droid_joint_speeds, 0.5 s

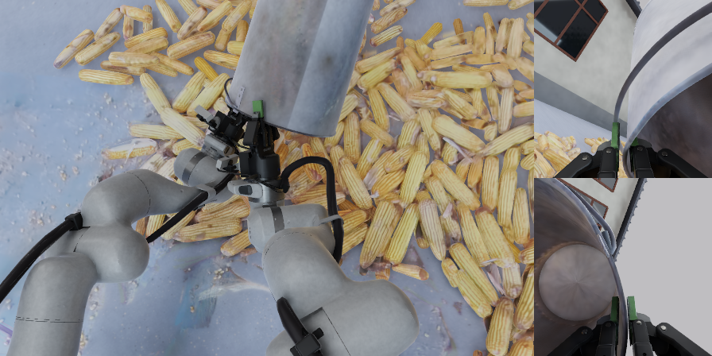R joints 49 38 -18 -108 -156 87 56, 705 35 499, 76 17 63, -64 40 66, 8. L joints 3 77 -25 -60 -144 109 144, 893 79 328, 76 -42 51, -65 -58 49, 8. Camera 75 -60 1332, 47 6 -88, 12 -99 0

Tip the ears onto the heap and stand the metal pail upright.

[0.00, -0.24, -0.08, 0.27, 0.21, 1.17, -0.25, 0.99, 0.19, -0.35, -0.17, -0.55, -0.15, 0.52, -0.19, 1.00]
